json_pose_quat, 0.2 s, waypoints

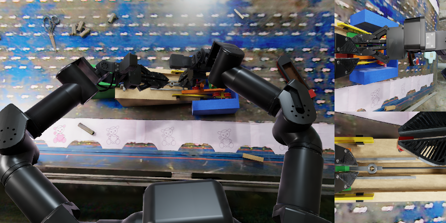R 531 4 89, -3 41 -91, 100 5 -1, 9. L 498 70 193, 5 -83 -56, -100 -6 0, 8. Camera 153 -7 1102, 24 7 -97, 1 -100 -7
{"right": {"position": [0.531, 0.004, 0.089], "rotation": [0.156, -0.673, -0.709, -0.142], "gripper": 0.009}, "left": {"position": [0.498, 0.070, 0.193], "rotation": [0.324, 0.641, -0.606, 0.342], "gripper": 0.008}}

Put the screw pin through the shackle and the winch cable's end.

{"right": {"gripper": 0.000}, "left": {"position": [0.522, 0.037, 0.172], "rotation": [0.326, 0.639, -0.606, 0.343], "gripper": 0.000}}
